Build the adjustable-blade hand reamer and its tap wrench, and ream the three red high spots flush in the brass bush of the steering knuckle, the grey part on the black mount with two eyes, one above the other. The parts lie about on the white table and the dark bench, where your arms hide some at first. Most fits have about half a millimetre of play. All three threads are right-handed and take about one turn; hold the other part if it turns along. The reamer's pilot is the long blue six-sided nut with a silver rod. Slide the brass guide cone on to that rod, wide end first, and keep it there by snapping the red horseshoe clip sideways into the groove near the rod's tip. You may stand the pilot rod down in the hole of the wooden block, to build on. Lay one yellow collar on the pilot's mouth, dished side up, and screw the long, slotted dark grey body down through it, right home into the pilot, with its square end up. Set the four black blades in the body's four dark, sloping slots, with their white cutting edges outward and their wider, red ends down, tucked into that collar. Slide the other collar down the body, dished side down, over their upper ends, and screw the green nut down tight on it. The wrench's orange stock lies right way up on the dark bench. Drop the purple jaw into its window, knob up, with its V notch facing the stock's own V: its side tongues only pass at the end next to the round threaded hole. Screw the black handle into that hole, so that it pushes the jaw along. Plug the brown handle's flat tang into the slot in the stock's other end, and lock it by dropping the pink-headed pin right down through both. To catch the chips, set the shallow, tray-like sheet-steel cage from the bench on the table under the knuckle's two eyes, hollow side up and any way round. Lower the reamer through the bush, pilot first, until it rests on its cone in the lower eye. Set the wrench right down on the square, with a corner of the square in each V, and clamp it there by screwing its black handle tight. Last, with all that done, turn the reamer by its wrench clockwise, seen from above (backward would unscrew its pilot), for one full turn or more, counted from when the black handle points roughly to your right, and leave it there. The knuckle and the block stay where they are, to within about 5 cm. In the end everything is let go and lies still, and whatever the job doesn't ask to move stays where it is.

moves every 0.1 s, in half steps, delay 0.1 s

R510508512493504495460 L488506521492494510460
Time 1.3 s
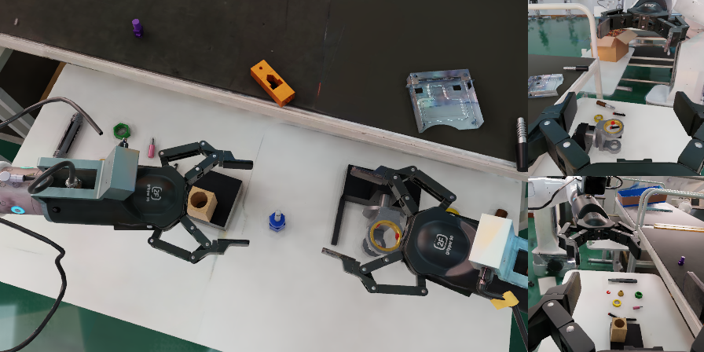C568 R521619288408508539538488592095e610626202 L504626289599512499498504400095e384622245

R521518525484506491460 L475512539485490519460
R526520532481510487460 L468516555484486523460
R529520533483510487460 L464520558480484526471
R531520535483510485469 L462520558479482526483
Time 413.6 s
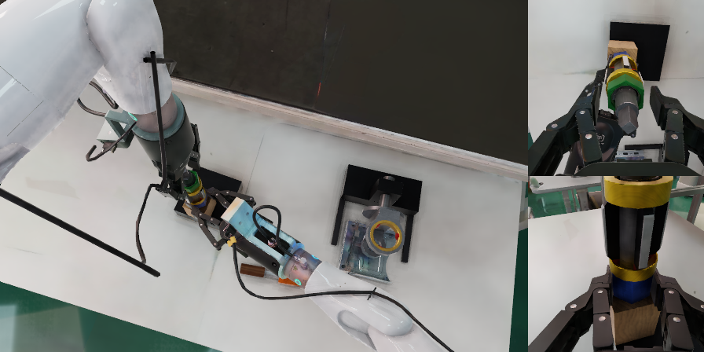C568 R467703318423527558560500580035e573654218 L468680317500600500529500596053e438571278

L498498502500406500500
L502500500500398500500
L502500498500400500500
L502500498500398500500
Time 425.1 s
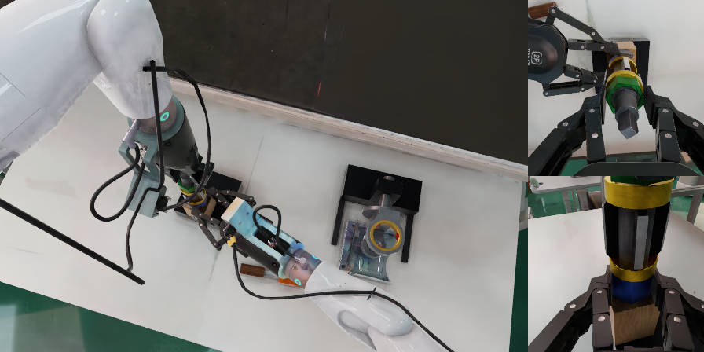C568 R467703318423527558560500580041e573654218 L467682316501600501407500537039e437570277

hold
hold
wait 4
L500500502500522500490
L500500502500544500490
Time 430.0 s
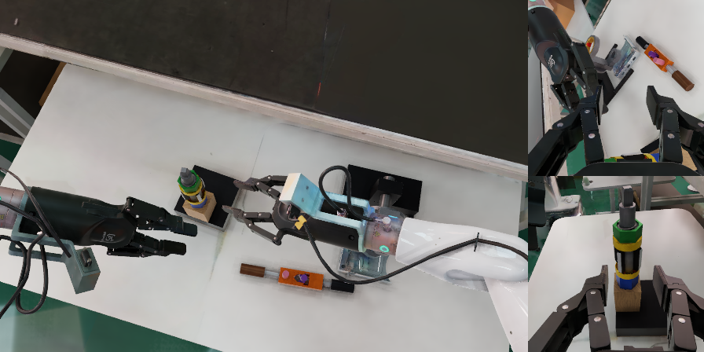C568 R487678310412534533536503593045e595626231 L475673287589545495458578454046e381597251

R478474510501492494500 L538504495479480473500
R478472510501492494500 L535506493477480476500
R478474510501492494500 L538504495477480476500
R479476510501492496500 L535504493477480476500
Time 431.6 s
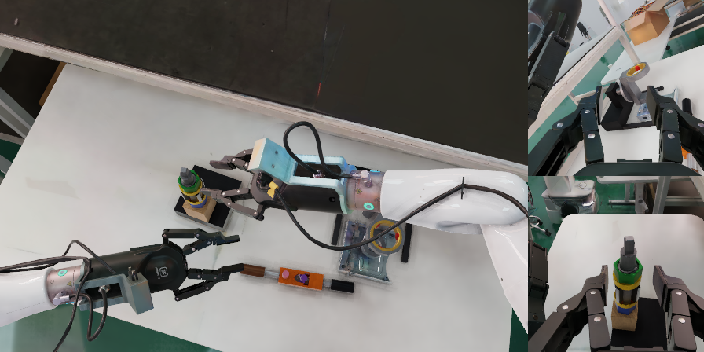C568 R479667315412542523525500597045e588614244 L496674283598502521517553417046e385627243

R496498501 L506502499
hold
hold
hold
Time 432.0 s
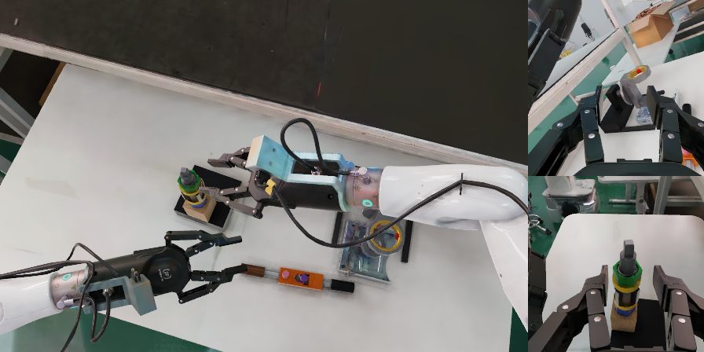C568 R478667315412542523525499597045e587613245 L497675283598500522518551416046e386629241

hold
R488506502
R476512504
R469516506
R469516506
R476512504
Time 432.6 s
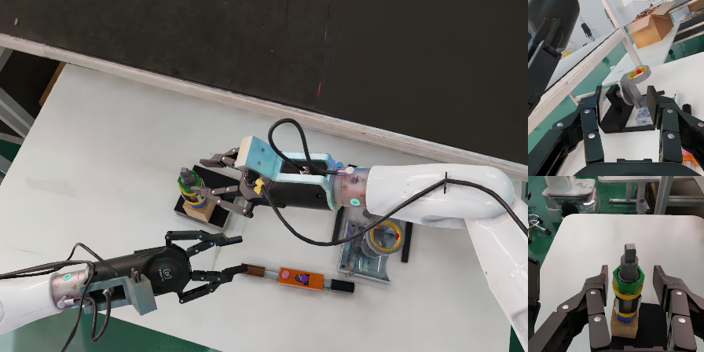C568 R474669316412543523525499597045e584614246 L497674283598500522519550416046e386629241

R480510504
R485510505
R484508503
R486508503
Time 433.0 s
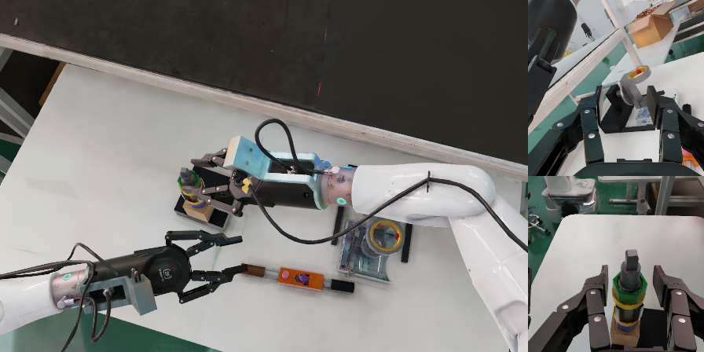C568 R470671317412543523525500597045e581616248 L497674283598500522519550416046e386629241

R491506504
R491506504
R488506502
R490504502
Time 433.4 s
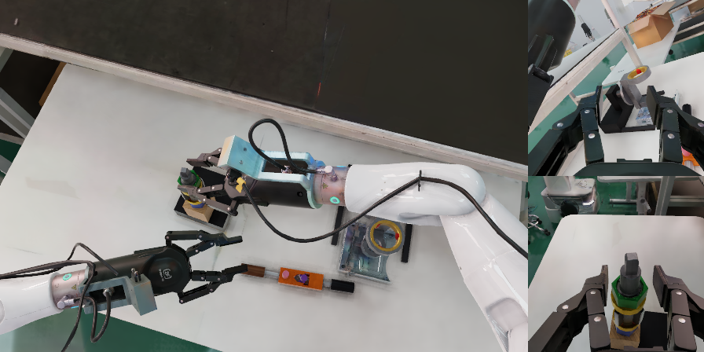C568 R468672317412543523525500597045e579616249 L497674283598500522519550416046e386629241

R496502501
hold
hold
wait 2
R500502500500502500460
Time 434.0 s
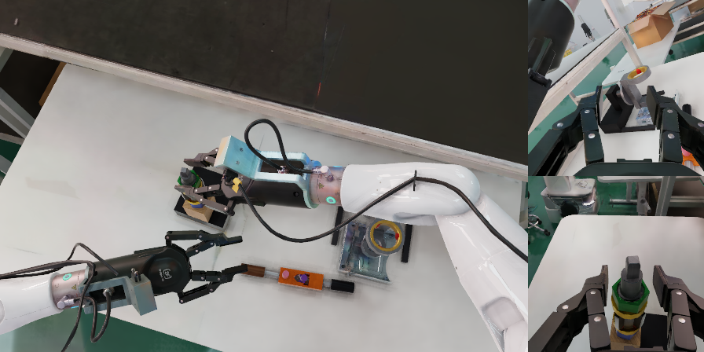C568 R467672317412542523525499597045e578616249 L497674283598500522519550416046e386629241

R500502500500502500460
R502502502500500500469
R502500502500500500481
R500500502500500500481
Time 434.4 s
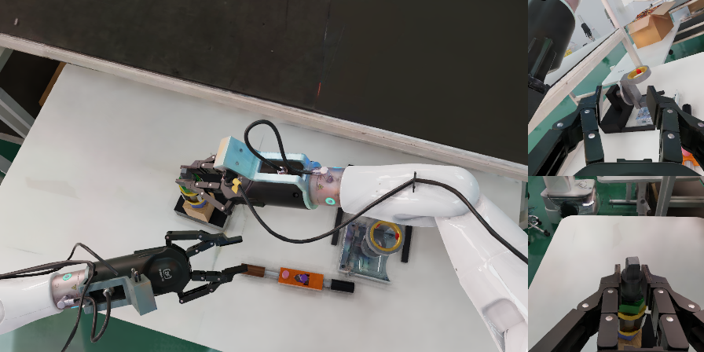C568 R467672317412542523525500597020e579617249 L497674283598500522519550416046e386629241

R500500502500500500481
hold
hold
hold
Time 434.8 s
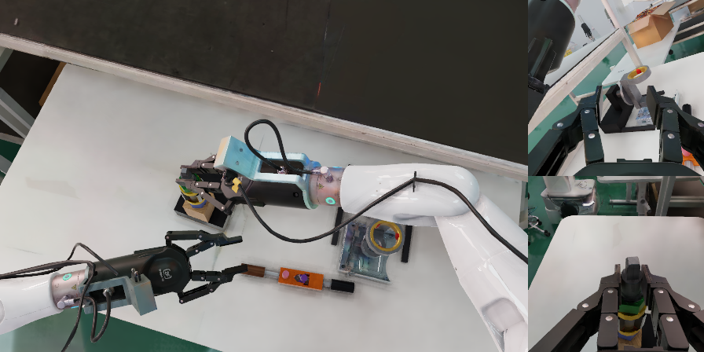C568 R467672317412542523525500597020e579617249 L497674283598500522519550416046e386629241

hold
R500492500
R500484500
R500472500
R498460502
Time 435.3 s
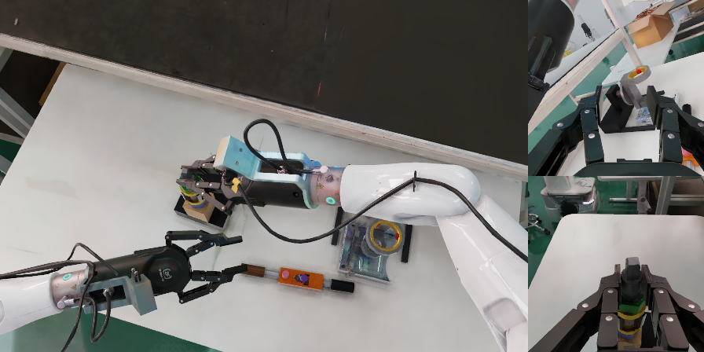C568 R467672317413543523525500597020e579615249 L497674283598500522519550416046e386629241

R496446503
R496438503
R494432503
R494428503
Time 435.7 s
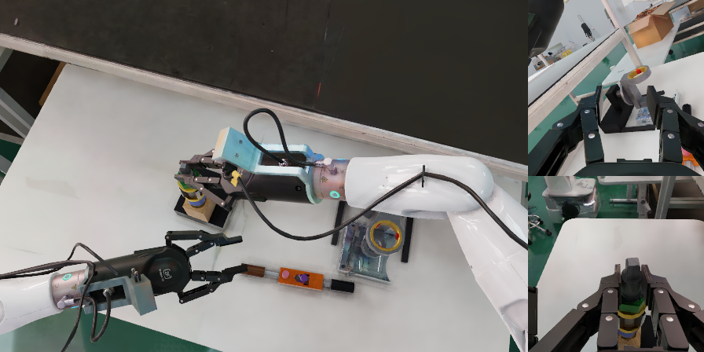C568 R468664317413544522525500597020e582610249 L497674283598500522519550416046e386629241

R498428502
R503432504
R528440495
R548444485
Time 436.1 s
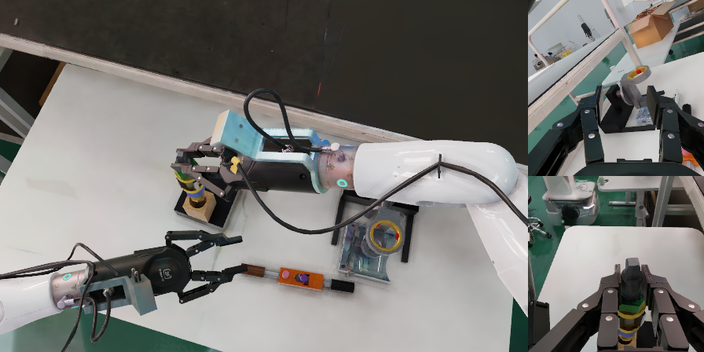C568 R469654317413544523525499597020e585604249 L497674283598500522519550416046e386629241

R547454491
R548456493499504506490
R552456486499504506490
R559460487501502506490
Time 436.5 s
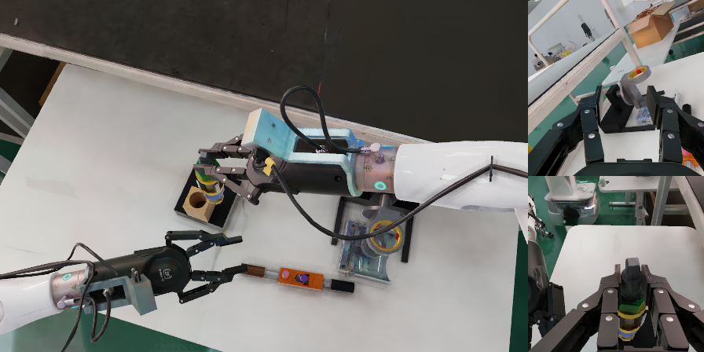C568 R480648314413544523525500597020e592600244 L497674283598500522519550416046e386629241

R561458490501504506490
R561456488501506506490
R564456486503504506490
R541462492501504506490
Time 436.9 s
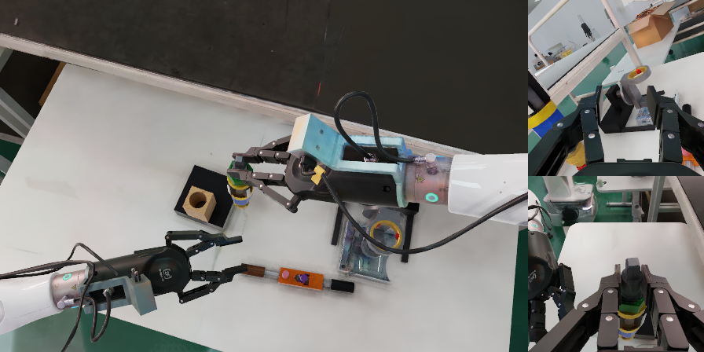C568 R493644311413543525528500596020e600599237 L497674283598500522519550416046e386629241

R542468494501506504490
R553468488501506504490
R561468488501508504490
R563474490501508504490
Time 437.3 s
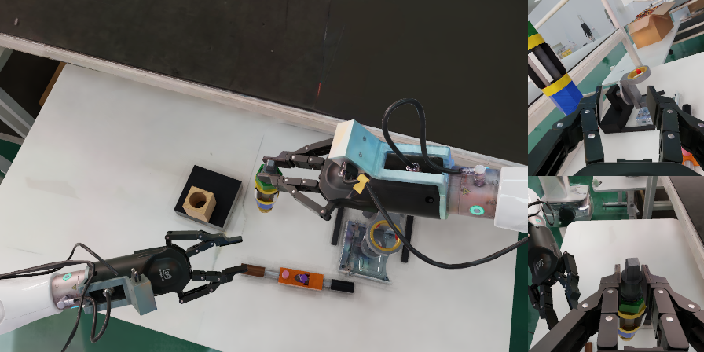C568 R504642308414543528531500595020e606597230 L497674283598500522519550416046e386629241

R565478488501510504490
R568482491501512504490
R544482494501508504490
R543482492501508504490
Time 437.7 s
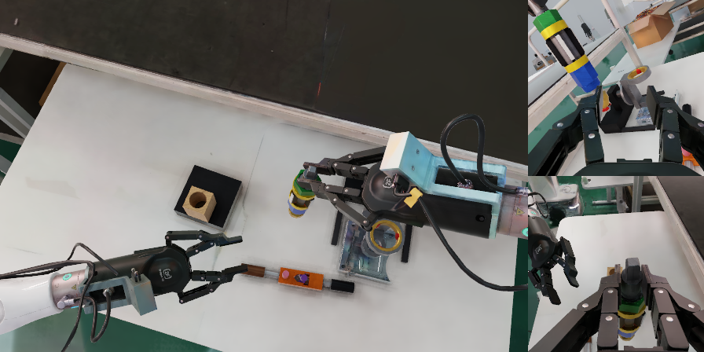C568 R518641306416543534538501593020e612597221 L497674283598500522519550416046e386629241

R553480488501510504490
R563484490501512504490
R563484490501514504490
R565482490501516504490
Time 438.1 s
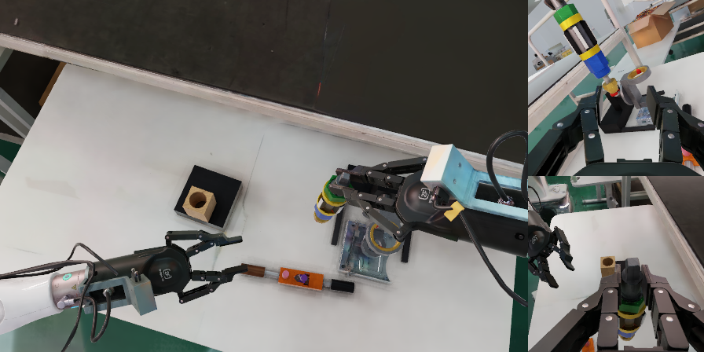C568 R530641304419543539544501590020e616596213 L497674283598500522519550416046e386629241

R570482491500516502490
R546482495500510502490e510506466
R544482494503510504490e507508464
R549488491503512504490
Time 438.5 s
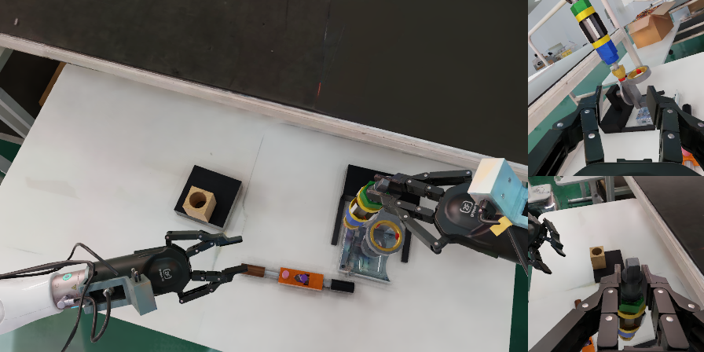C568 R542641302423544546552501585020e619596204 L497674283598500522519550416046e386629241

R555492490500514502490
R538482495502510502490
R526482499503508504490
R522486500503508504490
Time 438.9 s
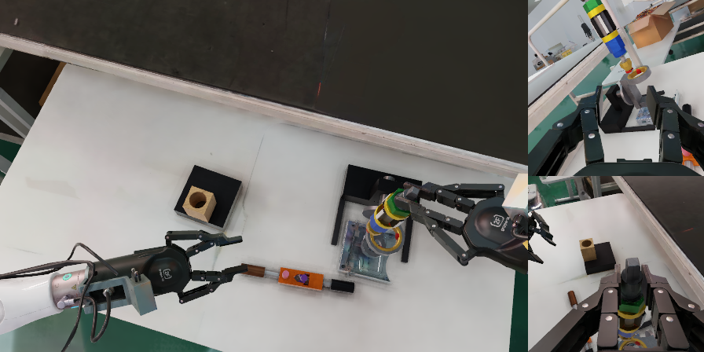C568 R552642300427545552559501581020e620596196 L497674283598500522519550416046e386629241

R518488501503506504490
R514488499505504503490
R510484500503504504490
R511486502
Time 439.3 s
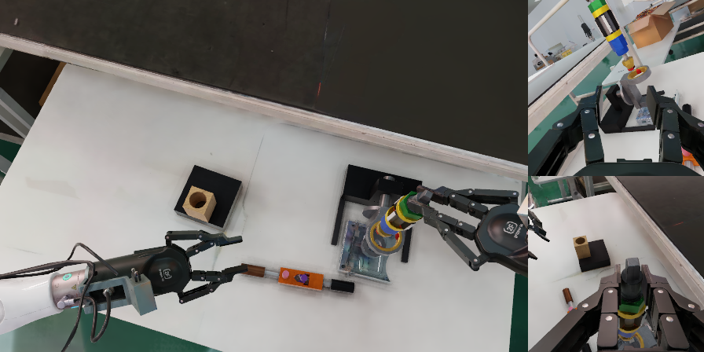C568 R557643299429544555562501579020e620596193 L497674283598500522519550416046e386629241

R507484503502504502490
R503490504
R498496500
R496492503
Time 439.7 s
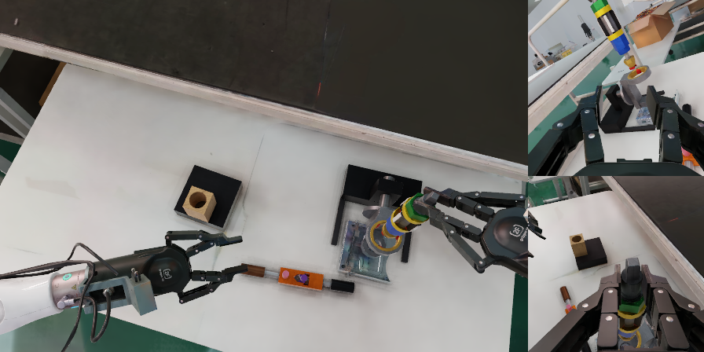C568 R559644298431545557563500577020e621596191 L497674283598500522519550416046e386629241

R495486505
R495482505
R495482505
R493482503
R493482503
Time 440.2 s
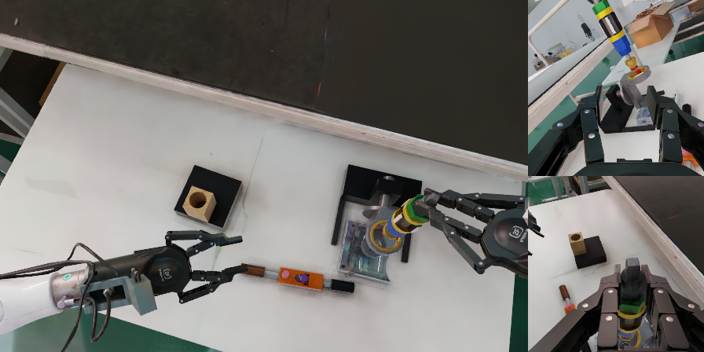C568 R559645298431545557564501577020e621596191 L497674283598500522519550416046e386629241

R494486503
R496492503
R498496500
hold
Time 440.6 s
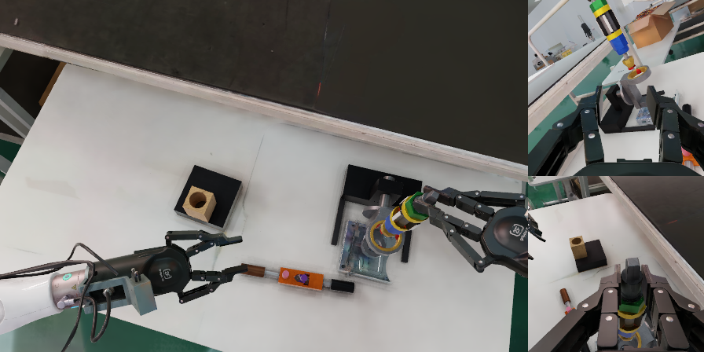C568 R559643299430544557564501577020e621596191 L497674283598500522519550416046e386629241

hold
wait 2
R502508502
R502516502497500496490
R502528502495500495490
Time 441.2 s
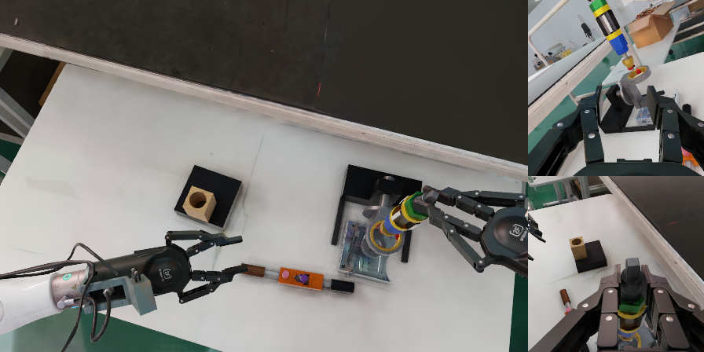C568 R559644299431544557564501577020e620597191 L497674283598500522519550416046e386629241

R500538500
R500548500
R500550500
R498532498
